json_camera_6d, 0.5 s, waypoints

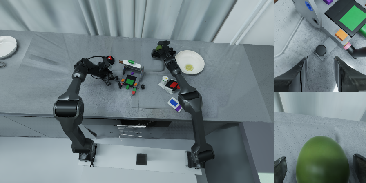R 159 -283 1100, -13 -52 84, 99 -12 7, 89. L -152 -92 961, 50 15 85, 44 81 -40, 31. Camera 873, 1 -47 -88
{"right": {"position": [0.159, -0.283, 1.100], "rotation": [-0.065, -0.845, -0.531, 0.990, -0.124, 0.075], "gripper": 0.089}, "left": {"position": [-0.152, -0.092, 0.961], "rotation": [0.746, -0.572, -0.341, 0.438, 0.807, -0.396], "gripper": 0.031}}

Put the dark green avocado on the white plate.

{"right": {"position": [0.162, -0.282, 1.101], "rotation": [-0.067, -0.849, -0.524, 0.991, -0.118, 0.065], "gripper": 0.088}, "left": {"position": [-0.152, -0.093, 0.961], "rotation": [0.746, -0.573, -0.340, 0.440, 0.807, -0.394], "gripper": 0.032}}
